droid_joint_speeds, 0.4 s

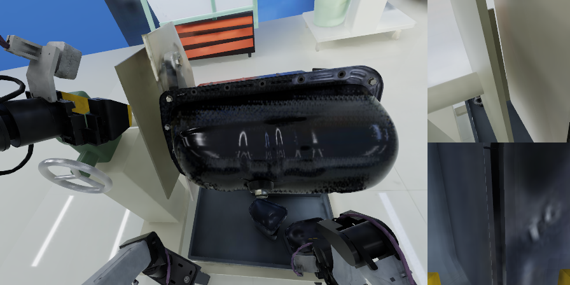R joints 41 180 60 61 6 -80, 266 -106 94, 46 25 -85, 74 42 52, 60. L joints 40 57 102 -85 32 24, 188 352 842, 84 1 -54, 1 -100 -1, 94. Camera 45 29 1031, 50 40 -76, 41 -89 -20

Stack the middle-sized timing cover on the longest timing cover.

[0.04, -0.44, -0.34, -0.13, 0.03, 0.05, 0.36, 0.00, 0.00, 0.00, 0.00, 0.00, 0.00, 0.00]
